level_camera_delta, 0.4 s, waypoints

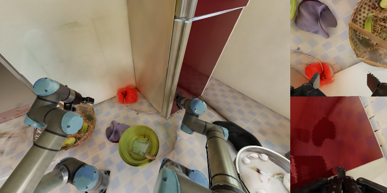R 230 658 591, -13 65 75, 11 76 -64, 0. L -407 546 479, -1 88 48, -100 -1 0, 88. Camera 967, -2 72 70, 100 2 0

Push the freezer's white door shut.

R499500502500500500501 L500500500500500500501
